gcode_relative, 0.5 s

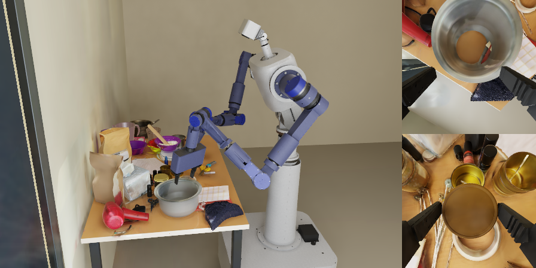R 498 47 70, 49 -5 -87, -10 -100 0, 69. L 479 358 185, 15 -21 -97, -80 -60 0, 81. Camera 560 1774 902, -10 -93 -34, -99 11 0

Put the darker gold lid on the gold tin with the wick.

T1 G91 G1 X39.9 Y-0.6 Z-12.2 A0.0 B0.0 C0.3 S62.2
T2 G91 G1 X0.0 Y0.0 Z0.0 A0.0 B0.0 C0.0 S81.6
